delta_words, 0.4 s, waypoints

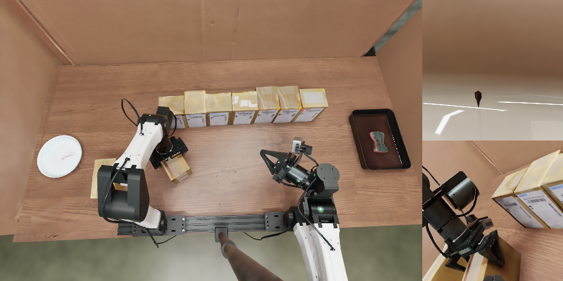R 159 664 183, -79 9 60, 48 71 52, 0. L -165 833 205, 8 97 -21, 84 5 54, 93. Camera 908, -1 95 32, 100 1 0

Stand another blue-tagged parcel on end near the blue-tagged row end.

R right 0 tipaway 0 L right 6 down 2 away 1 tipnear 1 ccw 1 tipright 3 open 1
